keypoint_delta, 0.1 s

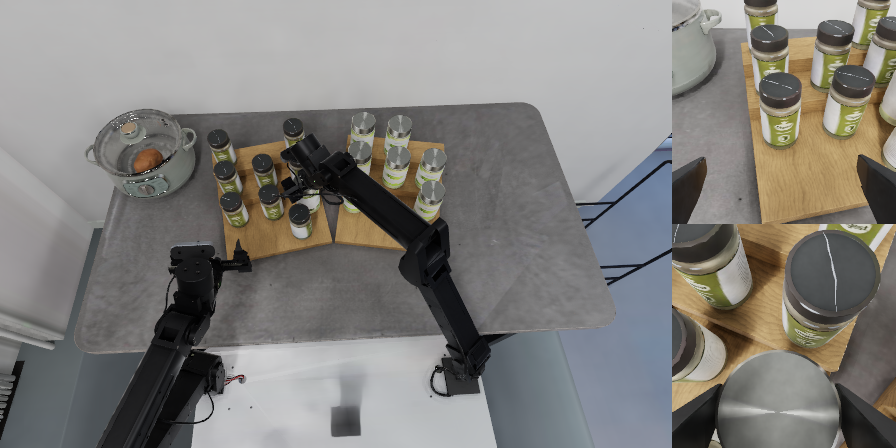R -81 831 555, -32 84 44, 81 0 58, 65. L -267 787 354, -4 45 89, 100 -1 5, 88. Camera 976, 0 89 46, 100 0 0

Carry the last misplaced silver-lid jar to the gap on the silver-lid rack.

R505500498534499526468499478 L500500500505500500496500500
